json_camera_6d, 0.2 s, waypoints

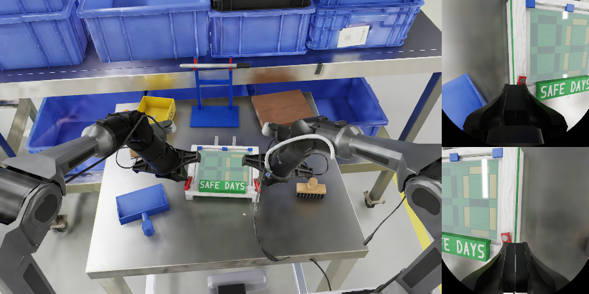R 103 81 844, -29 47 84, 96 21 21, 0. L -94 72 852, 35 48 80, 94 -17 -31, 0. Camera 736, -2 -67 -75
{"right": {"position": [0.103, 0.081, 0.844], "rotation": [0.073, -0.860, 0.505, 0.955, 0.206, 0.212], "gripper": 0.000}, "left": {"position": [-0.094, 0.072, 0.852], "rotation": [0.017, -0.862, 0.507, 0.935, -0.165, -0.312], "gripper": 0.000}}

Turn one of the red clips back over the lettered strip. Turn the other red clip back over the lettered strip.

{"right": {"position": [0.099, 0.078, 0.843], "rotation": [0.084, -0.855, 0.512, 0.952, 0.220, 0.212], "gripper": 0.000}, "left": {"position": [-0.090, 0.073, 0.853], "rotation": [0.029, -0.863, 0.505, 0.937, -0.152, -0.314], "gripper": 0.000}}
